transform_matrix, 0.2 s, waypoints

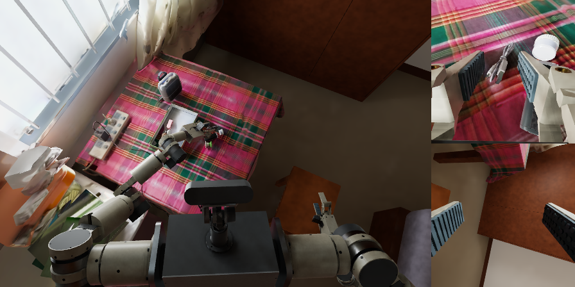R 212 -448 96, 92 0 -39, 39 1 92, 76. L 597 15 28, 47 -60 -64, -79 -62 0, 36. Camera 44 17 1248, 36 -2 -93, -4 -100 1
right matrix: 0.000 0.386 0.923 0.212 1.000 0.009 -0.004 -0.448 -0.009 0.923 -0.386 0.096; gripper: 0.076
left matrix: 0.397 -0.787 0.472 0.597 -0.507 -0.617 -0.602 0.015 0.765 0.000 -0.644 0.028; gripper: 0.036

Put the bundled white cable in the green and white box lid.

left matrix: 0.396 -0.787 0.473 0.599 -0.507 -0.617 -0.602 0.014 0.766 -0.002 -0.643 0.025
